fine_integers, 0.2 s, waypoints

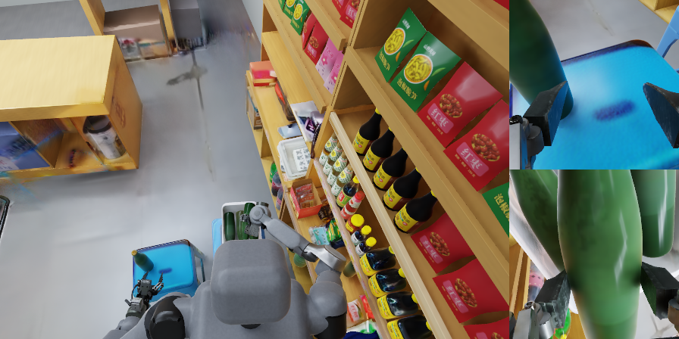R 548 -1 101, 34 18 -92, 13 96 23, 60. L 284 459 87, 88 -7 -46, -13 -99 -10, 67. Camera -122 7 1573, 56 -3 -82, -3 -100 2
54774,-136,10109,2357,27825,3021,5956,28372,45943,8706,-26540,2587,-16196,6735

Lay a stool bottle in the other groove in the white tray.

55840,535,10650,1069,28027,2097,4212,27082,48836,9266,-26485,1048,-16326,6737
